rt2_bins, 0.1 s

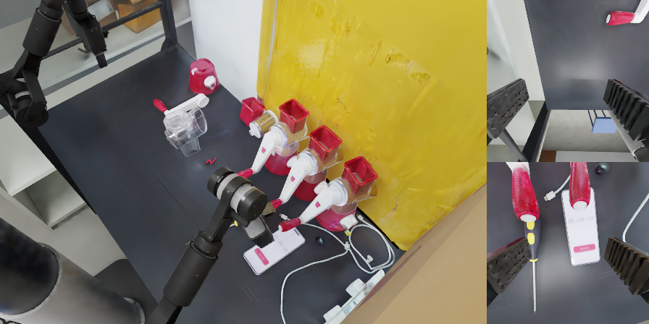R 508 -277 101, 27 -15 -95, -26 -96 8, 80. L 472 433 205, -6 2 -100, -3 -100 -2, 80. Camera 253 -499 947, 35 40 -85, 75 -66 1

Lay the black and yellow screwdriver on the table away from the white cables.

0 128 146 128 131 119 127 0 128 128 128 128 128 128 0
